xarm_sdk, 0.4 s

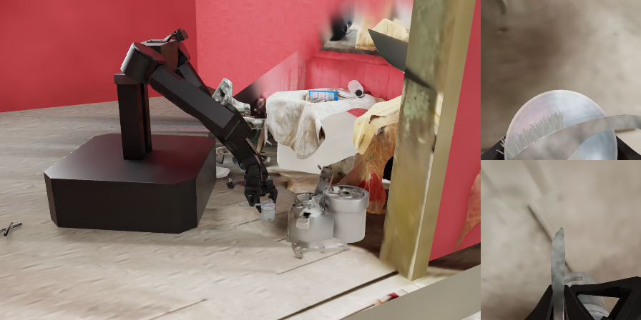R 396 -113 82, -2 4 -100, -13 99 5, 8. L 456 -73 41, 30 -56 -78, -88 -48 1, 62. Camera 531 -1765 877, -10 93 -34, 99 11 0
right.set_servo_cartesian([395.6, -113.3, 82.3, 177.3, -0.9, -172.5])
right.set_gripper_position(67)
left.set_servo_cartesian([456.0, -73.1, 40.8, 179.4, -39.2, -61.2])
left.set_gripper_position(524)

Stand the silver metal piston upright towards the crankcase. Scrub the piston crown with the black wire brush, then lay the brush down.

right.set_servo_cartesian([395.8, -112.7, 81.6, 177.2, -0.8, -172.5])
right.set_gripper_position(0)
left.set_servo_cartesian([460.2, -64.1, 38.6, 179.8, -38.6, -61.3])
left.set_gripper_position(724)
